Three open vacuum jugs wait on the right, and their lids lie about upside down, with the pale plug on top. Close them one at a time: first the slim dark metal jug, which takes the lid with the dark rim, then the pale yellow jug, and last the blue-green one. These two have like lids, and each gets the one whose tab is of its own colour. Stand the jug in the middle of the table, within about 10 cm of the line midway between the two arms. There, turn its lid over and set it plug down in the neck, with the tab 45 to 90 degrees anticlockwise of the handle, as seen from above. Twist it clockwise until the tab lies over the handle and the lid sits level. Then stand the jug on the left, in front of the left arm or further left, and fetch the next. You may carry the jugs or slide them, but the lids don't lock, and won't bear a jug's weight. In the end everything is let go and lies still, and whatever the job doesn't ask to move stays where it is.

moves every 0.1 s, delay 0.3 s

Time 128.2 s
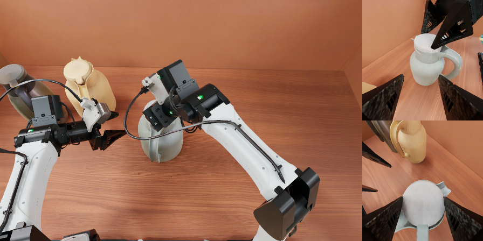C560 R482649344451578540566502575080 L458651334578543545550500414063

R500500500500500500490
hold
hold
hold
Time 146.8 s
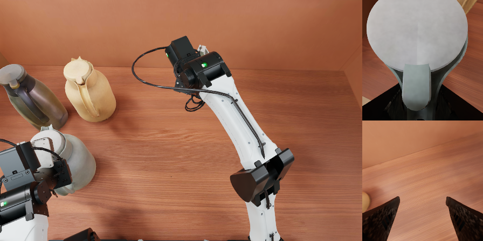C560 R518646363521582553594499465093 L414662303476582552594505535034

L509515498496503494490
L510514498497503494490
L508513498497502495490
L508513498497501495490
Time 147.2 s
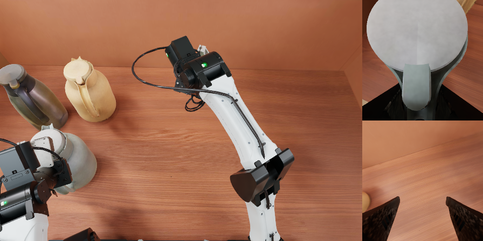C560 R518646363521582553594499465093 L413662303477582553594504534034

L508512498496501494540
L508511497496501494540
L508503493496501495530
L505494487496499498500
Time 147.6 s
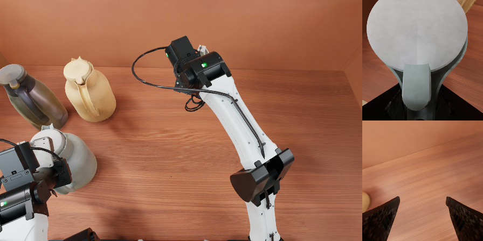C560 R518646363521582553594499465093 L414663304479581554594503533045

L504480480496498500500
L503465478497498502500
L501457479499498503500
L499458480499497503500
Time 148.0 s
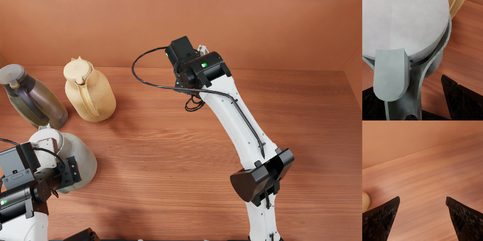C560 R518646363521582553594499465093 L418663302486585552595497530075

L498468485499497503500
L497478489498498503500
L496490491497498503500
L495496492496497502500
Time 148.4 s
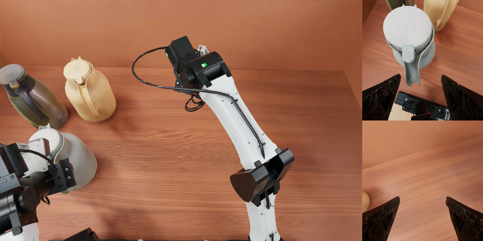C560 R518646363521582553594499465093 L420649297485583554595497530075

L495499492495497502500
L495499492495497502500
L495499493496497502500
L495500493496497502500
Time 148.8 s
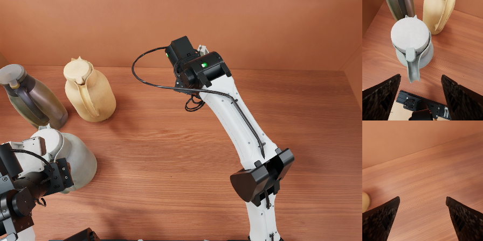C560 R518646363521582553594499465093 L420646296485582555595497530075

L494500494496497502500
L495500495497497502500
L496500497498498502500
L497500498
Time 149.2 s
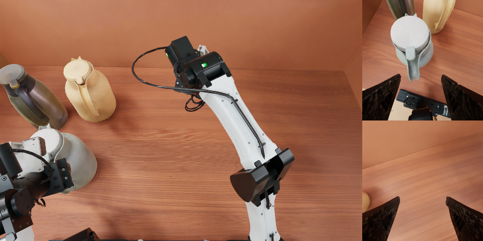C560 R518646363521582553594499465093 L420646295485583553595498530075

hold
hold
hold
hold
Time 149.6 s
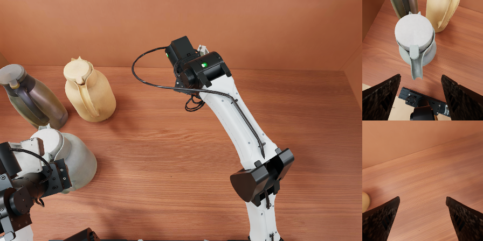C560 R518646363521582553594499465093 L419646295483584552595500532075

hold
hold
hold
hold
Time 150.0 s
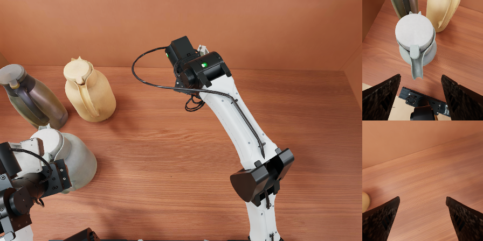C560 R518646363521582553594499465093 L419646294482584552595500532075

hold
hold
hold
hold
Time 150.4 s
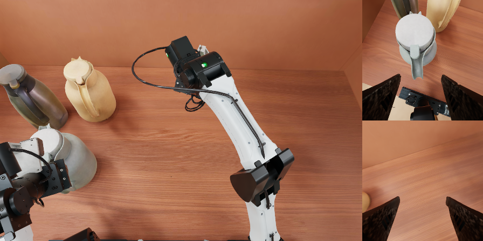C560 R518646363521582553594499465093 L419646294482584551595500532075

hold
hold
hold
hold
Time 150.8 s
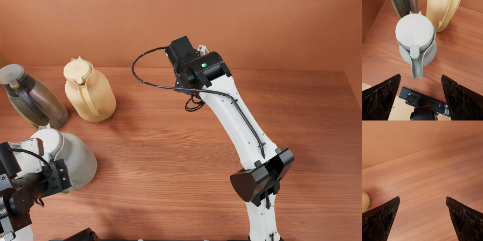C560 R518646363521582553594499465093 L419646294482584551595500532075

done
